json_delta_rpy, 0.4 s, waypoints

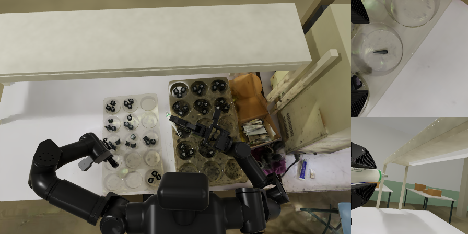R 407 23 396, 45 89 5, 17 -3 -99, 25. L 305 389 65, 1 0 -100, 78 63 1, 104. Camera 35 26 1406, 35 -2 -94, -5 -100 0

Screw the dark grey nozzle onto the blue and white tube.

{"right": {"rotation": {"roll": 0.0, "pitch": -0.1, "yaw": 0.0}, "grip": 0.00}, "left": {"position": {"x": -8.3, "y": -1.9, "z": -1.8}, "rotation": {"roll": 0.1, "pitch": 0.3, "yaw": 2.5}, "grip": 0.38}}
